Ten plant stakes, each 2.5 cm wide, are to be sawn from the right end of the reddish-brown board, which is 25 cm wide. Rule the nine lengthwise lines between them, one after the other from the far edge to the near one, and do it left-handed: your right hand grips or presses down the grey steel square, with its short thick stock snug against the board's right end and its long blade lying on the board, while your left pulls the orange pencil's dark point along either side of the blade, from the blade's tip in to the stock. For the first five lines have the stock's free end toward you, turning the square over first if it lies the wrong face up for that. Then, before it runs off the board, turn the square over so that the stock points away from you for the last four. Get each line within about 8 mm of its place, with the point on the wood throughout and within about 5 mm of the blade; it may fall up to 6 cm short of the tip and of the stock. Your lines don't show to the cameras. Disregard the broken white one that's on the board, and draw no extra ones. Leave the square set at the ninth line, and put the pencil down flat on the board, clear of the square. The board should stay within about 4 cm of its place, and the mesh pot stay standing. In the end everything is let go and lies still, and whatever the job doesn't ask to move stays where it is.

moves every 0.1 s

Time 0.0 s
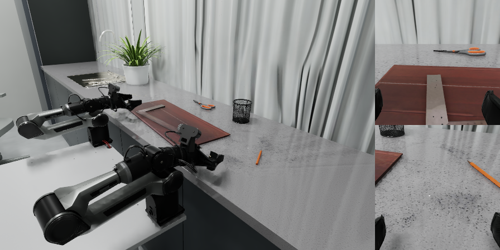C523 R519599421571526565569492428100 L435588540579501562561504421100

R503493500494501503460
R505486499488501506460
R514472502480501509460
R522458506475500510474
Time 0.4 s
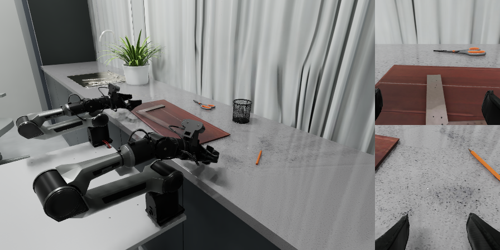C523 R521598422567544559570489429048 L435588540579501562561504421100

R535458512473498512487
R544464516472496514500
R553476522475492517500
R560485526477489520500
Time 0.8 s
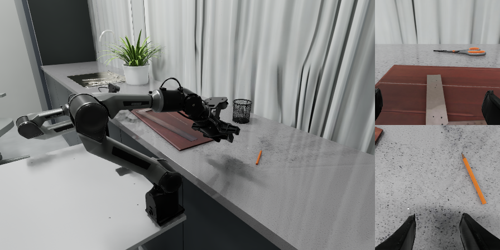C523 R535589427554572544576481438040 L435588540579501562561504421100

R567500525480487521500
R570511523484486523500
R568525518489484524500
R564532514493484523500
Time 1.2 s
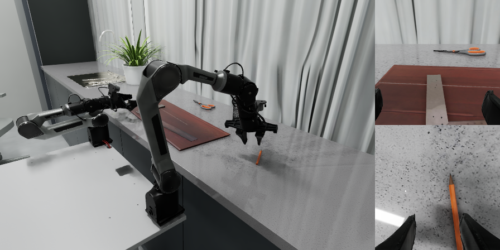C523 R561599434525591533588493452040 L435588540579501562561504421100

R537518508497488515500
R512499504500493508500
R495483503502496503500
R492477502503497501500
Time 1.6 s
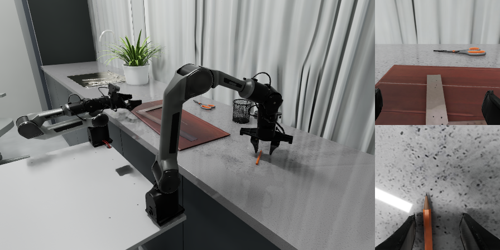C523 R569607435514594531591501458040 L435588540579501562561504421100

R491478502503498500500
R491479502503498500500
R492481502503499500500
R494486501
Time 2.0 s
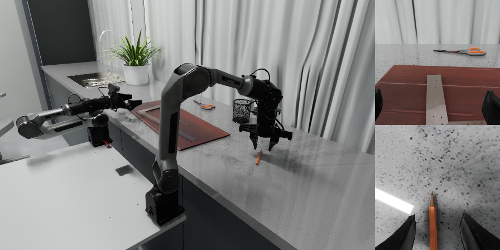C523 R568603436513593533591502459040 L435588540579501562561504421100

R496492500
R498497500
R499500500
hold
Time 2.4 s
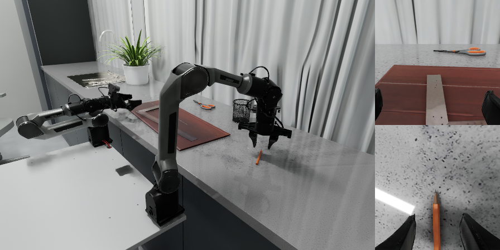C523 R567602436513593534591502460040 L435588540579501562561504421100

hold
R500503501498500501483
R500506502496500502483
R500506502497500502492
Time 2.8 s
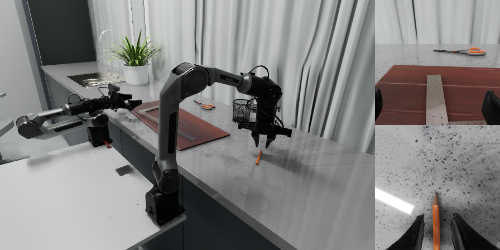C523 R567601436513594533592502460024 L435588540579501562561504421100

R500510502496500503500
R500513502494501503500
R500514502493501503500
R500514502493501504500
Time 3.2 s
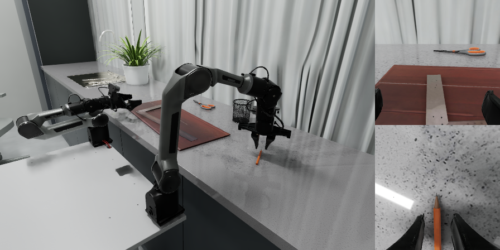C523 R567604437511595529591502460024 L435588540579501562561504421100

R500514501494501503500
R500514501494500503500
R500514500495500502500
R500513500496500502500
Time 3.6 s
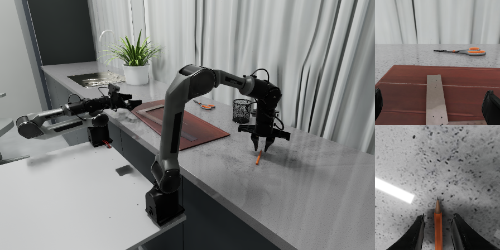C523 R567607438509596525591502459024 L435588540579501562561504421100

R500513499
R500513499
R501513499
R500513499
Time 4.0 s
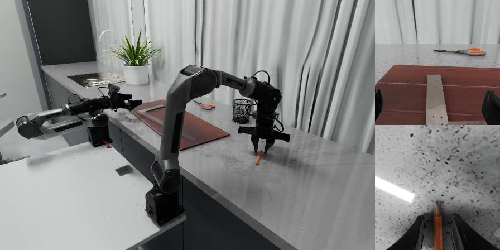C523 R567608438508597524591502459024 L435588540579501562561504421100

R500513499
R499514499
R499514499
R500500500500500500500
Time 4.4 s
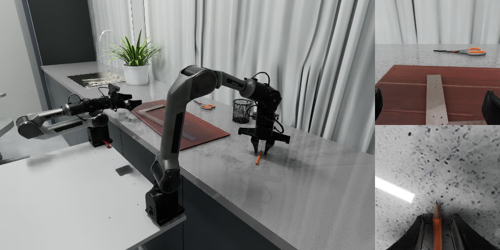C523 R567609438508597524591502459024 L435588540579501562561504421100

hold
hold
hold
hold
hold
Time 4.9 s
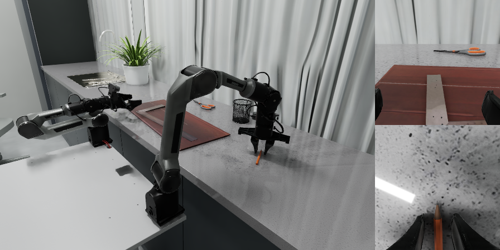C523 R567609438508597525591503459024 L435588540579501562561504421100

R500502499499500500476
R500502499499500500476
R500502499499500500490
R500501499499500500494
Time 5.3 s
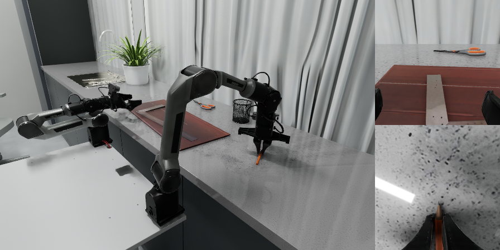C523 R567609438508597524591502459007 L435588540579501562561504421100

R500482504505501498494
R499463509510502495494
R491456533516507499494
R483458557519512503494
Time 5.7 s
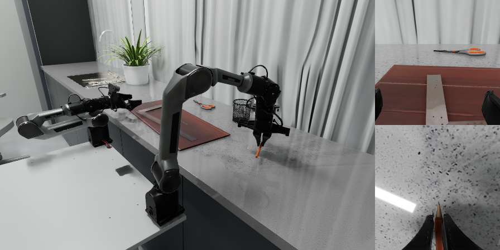C523 R567601443512594533589504455006 L435588540579501562561504421100

R474470572520517510494 L505498495500504505460
R467478580519518515494 L509496490500508509460
R462481578518519518494 L515492484502514515460
R460484576516519519494 L519483480504518518470
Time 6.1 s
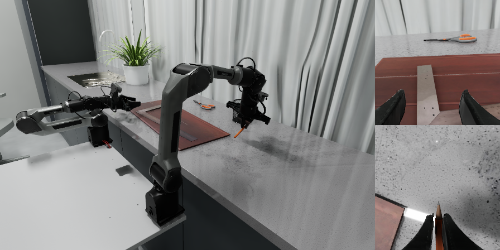C523 R556594467506588546578525442007 L438590536584512554552511416047

R455485573514519521494 L521477479506520520483
R452483571514518522494 L521476479508520520494
R449481569513517523494 L521474482510519520500
R447480568513517524494 L522473483512518520500
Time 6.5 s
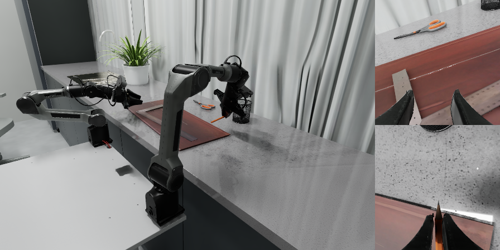C523 R540592488496584555557547433007 L445586529589530536527529408036

R440480560510516525494 L524471484515517519500
R434479551507515527494 L526469484517517518500
R429478546504514528494 L528468484519516516500
R452481532504510520494 L522472489514509509500
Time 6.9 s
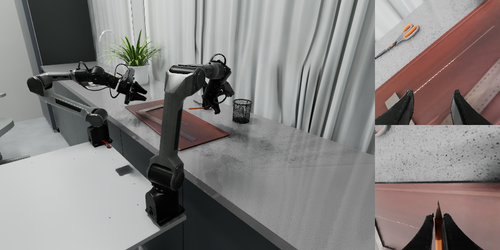C523 R519589503484579559532561427007 L453579522587543522498548412036

R450481530503509520494 L525468490515507507500
R444480533503510523494 L532460485519507505500
R431477540503511527494 L539451478524509505500
R423475543504511529494 L528461486518505501500
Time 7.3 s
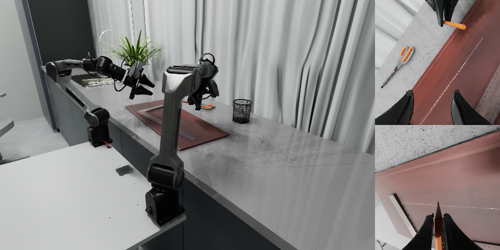C523 R500587513472575560509564424007 L463570513587546518482564425036

R423473544504512530494 L514474499511499499500
R449476531504510521494 L503485507505496498500
R475479518504507512494 L500488510503495498500
R494482509505504505494 L500487510502495498500
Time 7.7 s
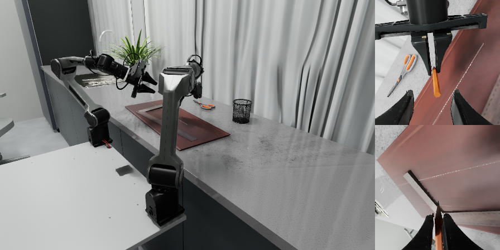C523 R484585521463570561491563423007 L465568512587546519481567428036

R500483507506503503494 L500487510502495498500
R500483506506502502494 L500489508502496498500
R500483506505502502494 L500493505
R500486504504501502494 L500497502
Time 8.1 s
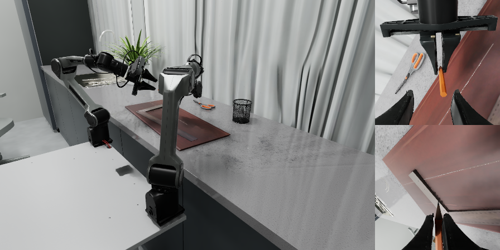C523 R484583522463568563489564424007 L465565514587544523484568429036

R500489502503501501494
R500493501
R500495500
R500496499
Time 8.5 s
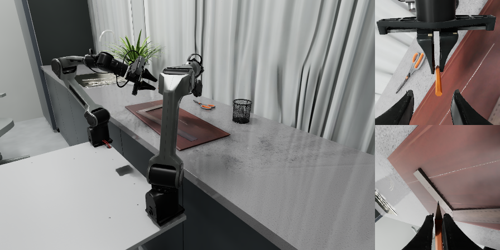C523 R484582523463567565488565425007 L465565514587544523485569429036

R500497499
hold
hold
hold
hold
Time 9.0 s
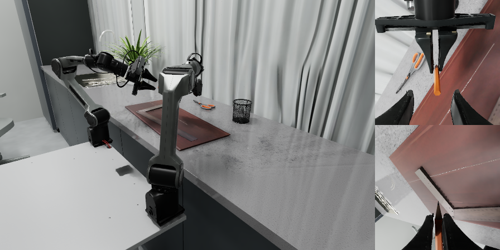C523 R484581523463566565488566426007 L465565514587544523485569429036

L509511502500500501483
L517523505501501502483
L525527508500501501491
L529526508
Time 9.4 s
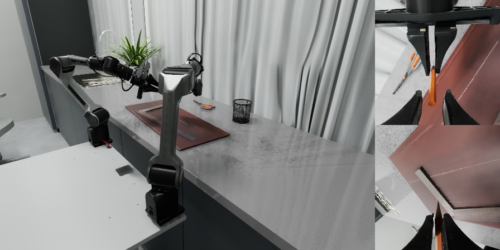C523 R484581523463566565488566426007 L471571516586545525484569429020

L530520509
L531517509499502498500
L524512507499502498494
L516507504498501497494
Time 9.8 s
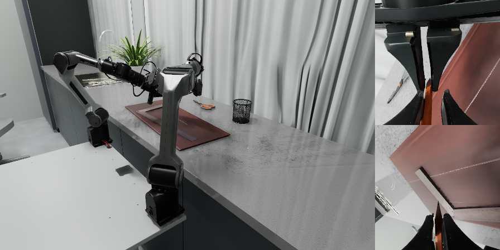C523 R484581523463567565487566426007 L481578520586546524482570431016

L511504503498500498500
L509503503497500498500
R498499500 L505502502497500498500
R496498501 L502500501497499498500
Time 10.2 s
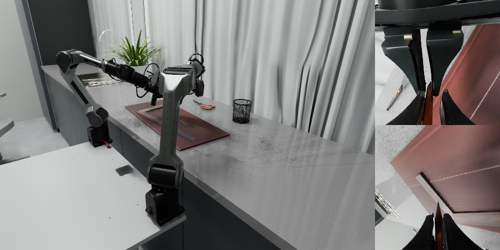C523 R486582523465567566487566426007 L484579520587544523482571432015

R493498500 L499500501497498499500
R493498500 L498500502496498499500
R493498500 L497501502496498500500
R493498500 L497501501497499500500
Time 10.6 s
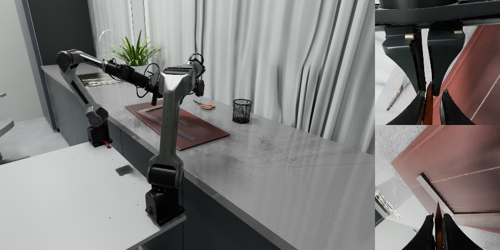C523 R486582523466567566487566426007 L484579520587544523483570431015

R493498500 L498500500
R494498499
R494498499
R495498499
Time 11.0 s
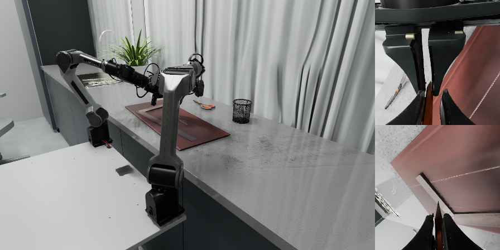C523 R486582523465567566487566426007 L484579520586545523483569430015

R495498499
R496498499 L499498500499500499485
R496498500 L499497501499500499485
R497498500 L499499500499500500494
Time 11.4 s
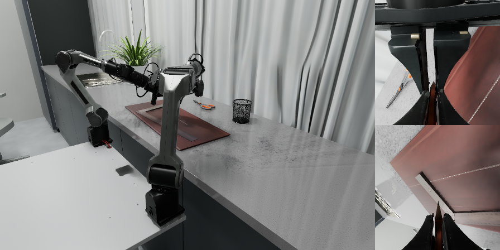C523 R486582523465567565486565425007 L484578521587544524484569430007

R497498500 L500499499499500500494
R498498500501499500520 L500499499500501500494
R498498500501499500520
R500499500501499500514
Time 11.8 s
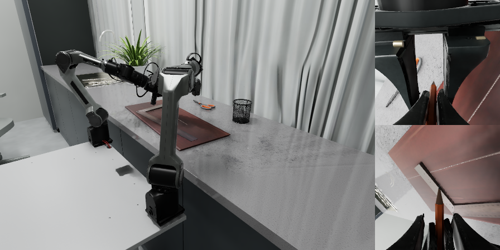C523 R481580523461566564488566426025 L484578521586545524484569430007

R510503501
R517505502500504498500
R516505502500504498500
R514505502500504499500
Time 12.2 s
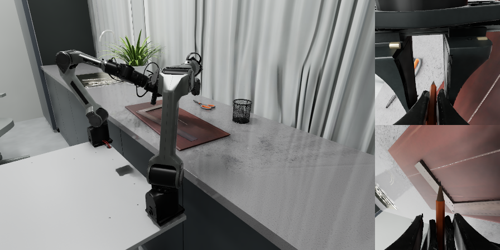C523 R482580523461566565488566426026 L484578521586545523483569430007

R513501498500503499514 L497501513498494501494
R510497493499502499514 L494502527496488502494
R507494491499500499517 L486503545492479503494
R504494490499500499511 L480504558490473504494
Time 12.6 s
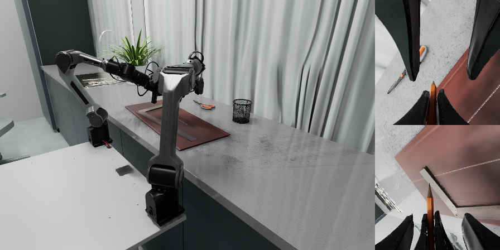C523 R485578522464565567487567427047 L481579530582548532492564424007

R497502492500494495513 L474506561488471505494
R492508495501489490508 L470508559488471505494
R485515497503481483500 L467509553486472504494
R480518498504476478500 L465509549485473504494
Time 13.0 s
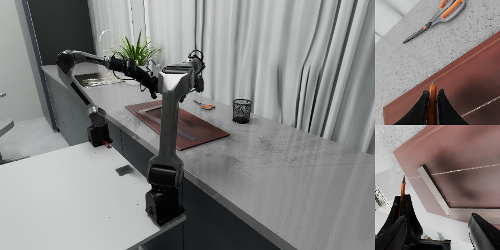C523 R485578521464567565503571429057 L471582550565558549516553417007

R478520499506473476500 L464508543484474502494
R478522499506472475500 L463508538483475501494
R478522499506471475500 L463507533481475499494
R480522499506471475500 L464506529480476497494
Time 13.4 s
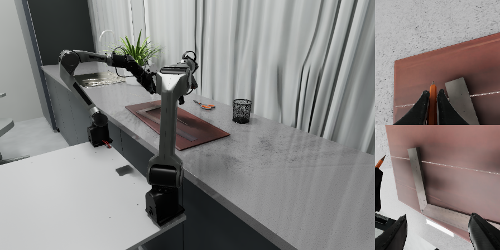C523 R478582521463571560542571443057 L458586563547570554542536417007

R480521499506471476500 L466504524480477494494
R480521499506470476500 L468502520479478492494
R481521499507470477500 L472498517479480489494
R481521498507470477500 L475494515480481486494
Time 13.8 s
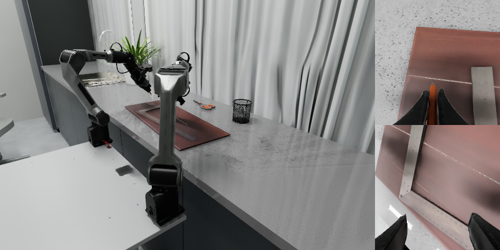C523 R472586521462575555573561468057 L446586571539579548565513425007

R481520498507470477500 L487494509487488489494
R481520498507470477500 L497496503493495493494
R481519497507469477500 L503498499497499496494
R482519497506469478500 L503498499499500497494
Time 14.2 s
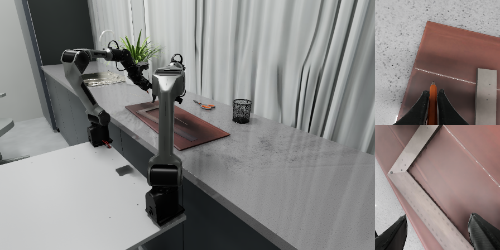C523 R466590521462578549590543502057 L443586572540580545571504430007

R482519497506469478500 L504498499
R483518497506469478500 L504498499
R483518496507468479500 L503498499
R483518496507468479500 L502498500
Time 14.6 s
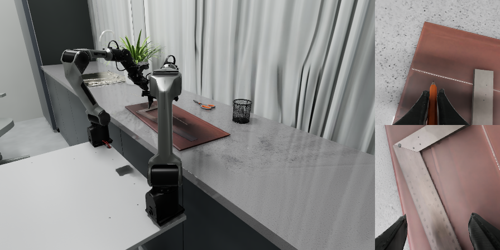C523 R460594520463582543590521537057 L444586572541580544571502430007

R483518495506468479500
R483518495506468479500
R489514496503478485500
R494510497501488492500
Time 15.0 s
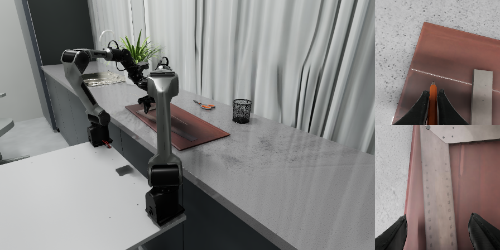C523 R455597519465585539577503564057 L444586572541580544571501430007

R499507498499495496500
R500506498499498497500
R501506498498499498500
R501507498
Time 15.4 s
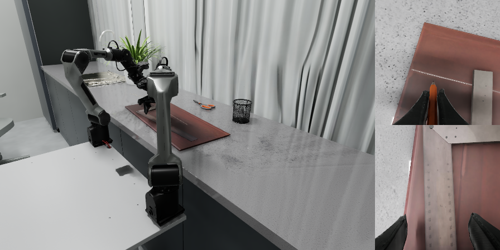C523 R455597519465586538576502565057 L444585572541580544571501430007

R500506498
R500504499
R499502499
hold
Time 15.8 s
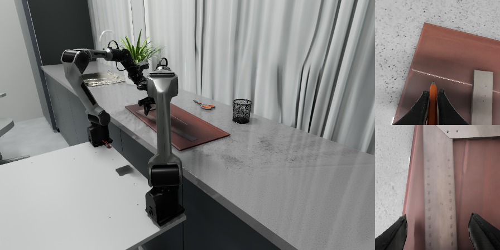C523 R455599519466587537575502566057 L444585572541580544571501430007

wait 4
R499502502500500500495
R498504504500500500495
R498504504
R498505504
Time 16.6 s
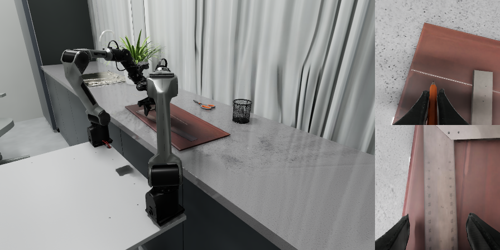C523 R454600520466587536575502566052 L444585572541580544571501430007

R498505504
R497505505
R497506506
R497505506
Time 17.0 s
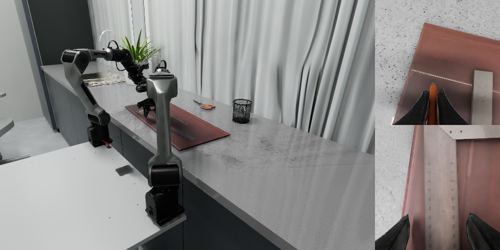C523 R453602520466587535575503566052 L444585572541580544571501430007

R497505507
R497505507
R498505506
R499506505
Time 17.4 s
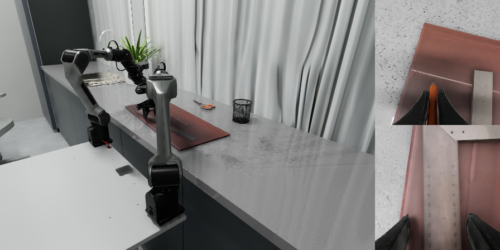C523 R452604522466587535575503566052 L444585572541580544571501430007

R500506504
R500507503
R500508501
R500508501
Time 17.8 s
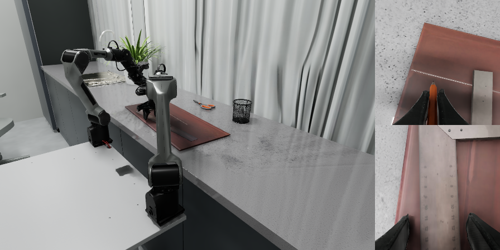C523 R453606522466587536575502566052 L444585572541580544571501430007

R500507501
R499506501
R499507501
R500500500
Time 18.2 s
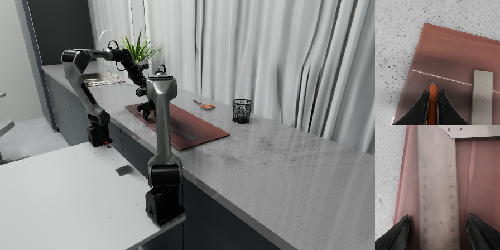C523 R452607522466587536575502566052 L444585572541580544571501430007

hold
hold
hold
R500497502501500500460
R500493504503500501460
